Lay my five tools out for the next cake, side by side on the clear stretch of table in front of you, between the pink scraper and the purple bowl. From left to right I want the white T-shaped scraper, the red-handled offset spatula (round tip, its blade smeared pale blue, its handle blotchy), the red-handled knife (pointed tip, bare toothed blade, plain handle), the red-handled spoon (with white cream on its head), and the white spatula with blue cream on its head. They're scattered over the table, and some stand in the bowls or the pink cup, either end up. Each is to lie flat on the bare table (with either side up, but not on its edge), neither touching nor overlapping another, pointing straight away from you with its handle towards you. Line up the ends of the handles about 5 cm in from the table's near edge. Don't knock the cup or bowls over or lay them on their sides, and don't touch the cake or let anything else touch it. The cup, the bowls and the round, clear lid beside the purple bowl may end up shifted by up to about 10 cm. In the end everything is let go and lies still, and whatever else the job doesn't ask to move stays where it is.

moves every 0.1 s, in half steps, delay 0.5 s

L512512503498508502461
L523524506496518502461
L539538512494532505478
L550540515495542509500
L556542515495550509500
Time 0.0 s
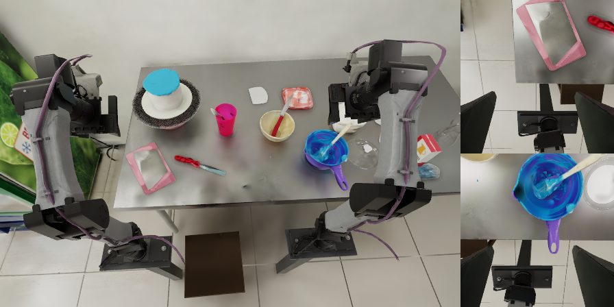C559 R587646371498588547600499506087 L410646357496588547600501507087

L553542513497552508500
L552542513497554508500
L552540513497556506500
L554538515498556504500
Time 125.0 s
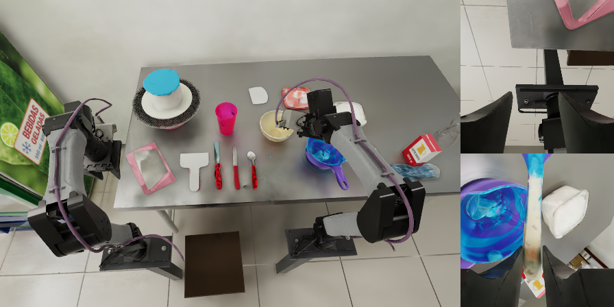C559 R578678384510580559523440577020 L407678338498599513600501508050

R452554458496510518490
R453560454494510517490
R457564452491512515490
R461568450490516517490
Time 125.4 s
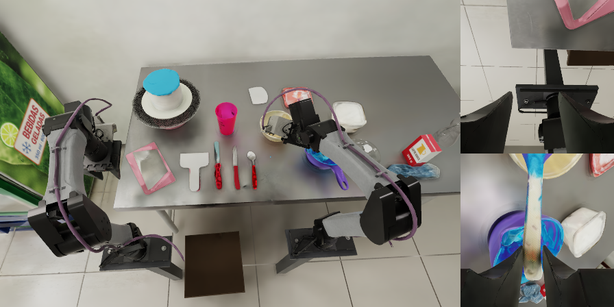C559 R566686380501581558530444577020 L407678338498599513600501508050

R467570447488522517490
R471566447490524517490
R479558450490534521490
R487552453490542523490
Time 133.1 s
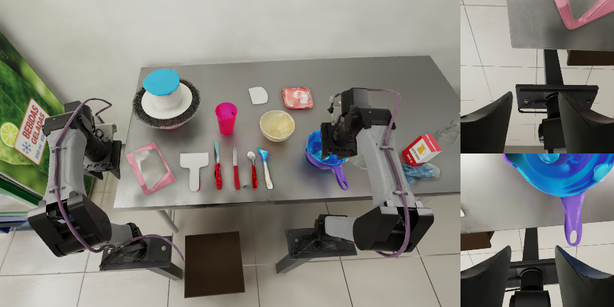C559 R584674357503594533600498496048 L407678338498599513600501508050

R496502504
hold
hold
hold
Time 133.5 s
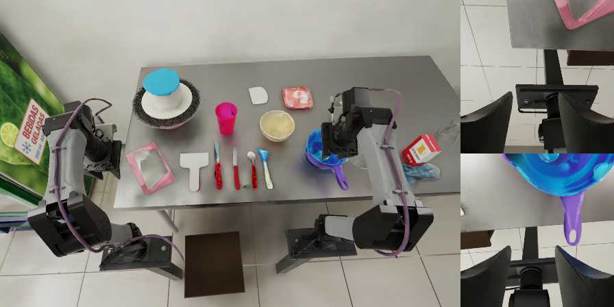C559 R584674357503594533600498497048 L407678338498599513600501508050

hold
hold
hold
hold
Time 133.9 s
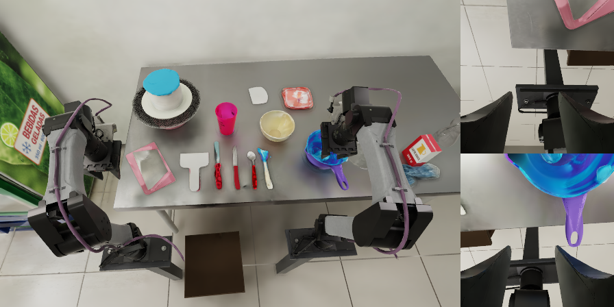C559 R584675357501595532600500498048 L407678338498599513600501508050

hold
hold
hold
hold
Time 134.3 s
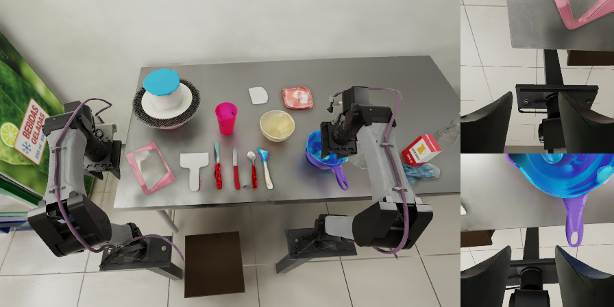C559 R584675357501595532600500498048 L407678338498599513600501508050

hold
hold
hold
hold
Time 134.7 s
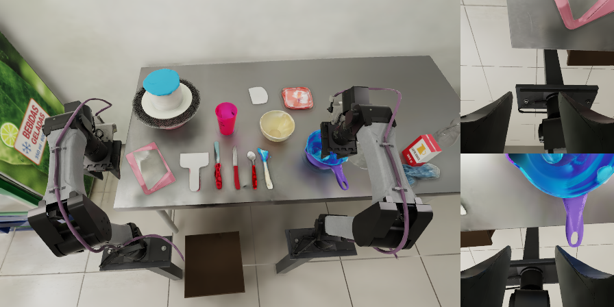C559 R584675357501595532600500498048 L407678338498599513600501508050

done
